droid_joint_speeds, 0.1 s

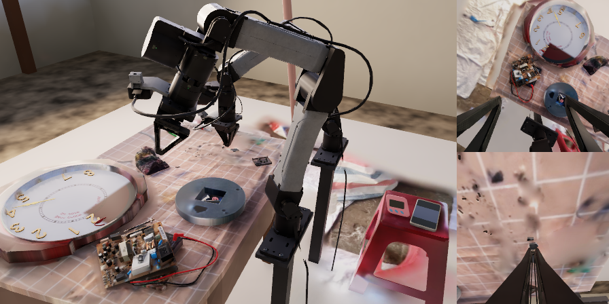R joints 24 113 78 -56 0 29, 325 -84 25, 0 0 -100, -8 -100 0, 7. L joints 41 77 97 -84 6 11, 222 394 296, 41 20 -89, 47 -88 2, 98. Camera -200 939 644, 39 -77 -50, -89 -45 -1

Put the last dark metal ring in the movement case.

[0.00, 0.00, -0.03, 0.02, 0.00, 0.00, 0.96, 0.00, 0.00, 0.00, 0.00, 0.00, 0.00, 0.00]
